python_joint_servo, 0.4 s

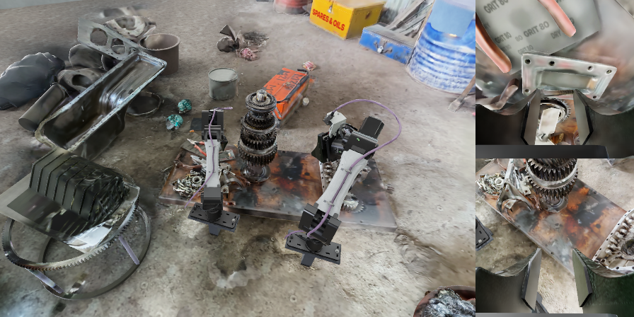R joints -18 55 84 -82 -55 -47, 182 -137 446, 58 68 -46, 76 -65 0, 41. L joints 20 145 112 -48 -4 -24, 454 368 46, 12 11 -99, 69 -72 0, 44. Camera -552 -68 1095, 67 21 -72, 31 -95 1
right.servo_j([-0.307, 0.957, 1.458, -1.423, -0.964, -0.825])
right.gripper.move(0.041)
left.servo_j([0.341, 2.536, 1.953, -0.832, -0.063, -0.417])
left.gripper.move(0.044)

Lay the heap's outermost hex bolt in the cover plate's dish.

right.gripper.move(0.042)
left.servo_j([0.341, 2.547, 1.969, -0.859, -0.062, -0.418])
left.gripper.move(0.030)
